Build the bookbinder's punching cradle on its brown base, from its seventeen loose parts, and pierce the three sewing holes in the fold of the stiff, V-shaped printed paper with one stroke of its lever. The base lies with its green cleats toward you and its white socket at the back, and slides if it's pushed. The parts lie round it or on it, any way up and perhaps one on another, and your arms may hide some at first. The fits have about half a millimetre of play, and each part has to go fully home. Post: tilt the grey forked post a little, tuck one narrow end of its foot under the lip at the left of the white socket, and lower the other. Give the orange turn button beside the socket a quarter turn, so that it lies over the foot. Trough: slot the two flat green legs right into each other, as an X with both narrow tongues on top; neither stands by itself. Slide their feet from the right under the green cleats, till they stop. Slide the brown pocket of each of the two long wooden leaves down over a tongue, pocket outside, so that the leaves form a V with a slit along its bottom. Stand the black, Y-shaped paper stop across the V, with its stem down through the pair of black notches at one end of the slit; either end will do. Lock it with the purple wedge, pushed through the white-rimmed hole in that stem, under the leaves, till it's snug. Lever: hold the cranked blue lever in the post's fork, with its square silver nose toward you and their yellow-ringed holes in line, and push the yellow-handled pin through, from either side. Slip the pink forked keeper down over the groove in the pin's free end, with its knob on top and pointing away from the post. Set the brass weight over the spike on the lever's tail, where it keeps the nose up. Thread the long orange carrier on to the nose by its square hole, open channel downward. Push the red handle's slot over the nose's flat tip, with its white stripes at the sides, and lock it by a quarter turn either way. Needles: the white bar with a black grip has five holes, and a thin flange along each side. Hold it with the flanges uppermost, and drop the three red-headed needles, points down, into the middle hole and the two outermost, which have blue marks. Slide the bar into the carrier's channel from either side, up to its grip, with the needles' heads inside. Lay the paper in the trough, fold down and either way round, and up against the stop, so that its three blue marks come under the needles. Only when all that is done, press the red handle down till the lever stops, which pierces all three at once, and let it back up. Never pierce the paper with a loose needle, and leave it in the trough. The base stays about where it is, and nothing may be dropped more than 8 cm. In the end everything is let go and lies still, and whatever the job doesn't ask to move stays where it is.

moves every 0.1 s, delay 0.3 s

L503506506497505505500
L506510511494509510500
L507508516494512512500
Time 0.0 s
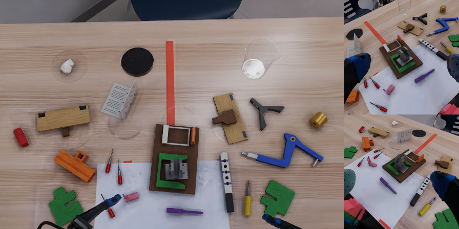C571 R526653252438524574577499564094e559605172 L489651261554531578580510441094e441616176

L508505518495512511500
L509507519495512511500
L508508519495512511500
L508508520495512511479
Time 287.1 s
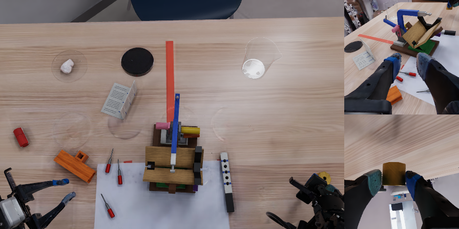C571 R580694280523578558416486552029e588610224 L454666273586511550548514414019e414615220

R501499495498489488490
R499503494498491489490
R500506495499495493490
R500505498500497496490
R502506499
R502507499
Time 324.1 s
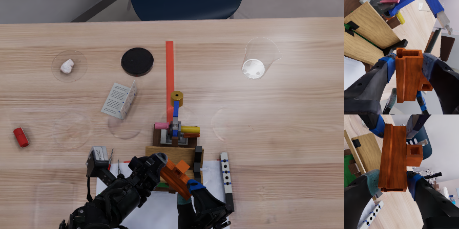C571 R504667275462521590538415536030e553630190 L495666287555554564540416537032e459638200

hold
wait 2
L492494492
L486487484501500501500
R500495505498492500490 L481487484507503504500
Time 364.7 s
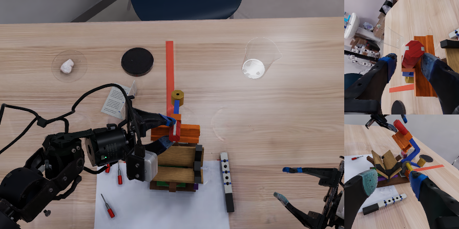C571 R545657276412504546545483588039e588611219 L501657297588535532496573432030e424622238

R492513492494510500500 L474501490494496495500
R491513492494510500500 L474504489493495495500
R492517494493514499500 L471501486490495490500
R491514492494510500500 L474504489492496493500
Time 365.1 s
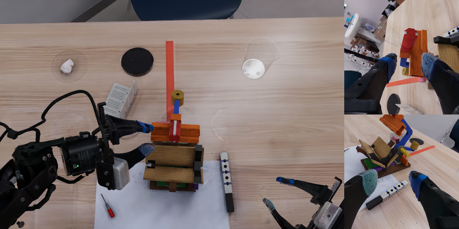C571 R542665272422513561560490579039e588611215 L491654293590530532503570428030e419619233

R491514491494511501492 L472506489491495494500
R492518492493515499492 L469502486489494490500
R491515492494511500495 L475504489492496494500
R491514492494511500500 L474505488492496494500
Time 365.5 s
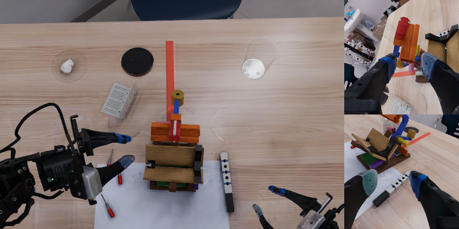C571 R540671270432519571572494570038e587612212 L482654288591523534514561422030e415616228

R492519492492514499500 L471501486490495489500
R490514491494510501500 L475504489491495494500
R492513492494511500500 L475506487490496494500
R493518492493515499500 L471502484489496489500
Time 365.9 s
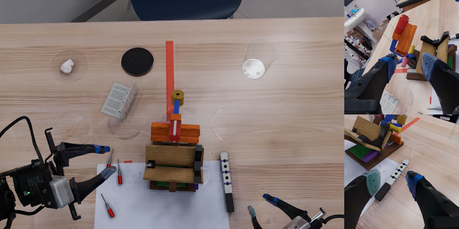C571 R538677268447527581583496556032e584615208 L473653283592513537526548416030e413613224

R491513492494511501500 L476505488491496493500
R492514492494510500500 L476506488491496494500
R495517492493512498500 L476503487490496491500
R492515492494511500500e481511486 L476505488490496493500
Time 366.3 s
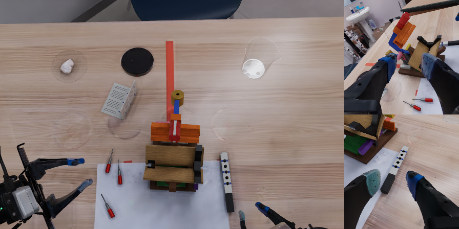C571 R535683266461533586591500541032e579620203 L463653278591506540536534413030e412611221

R495516491494511499500e480510486 L487504493495498497500
R497517492494512498500 L496502497
R495516492494511499500
R497511494496507500500
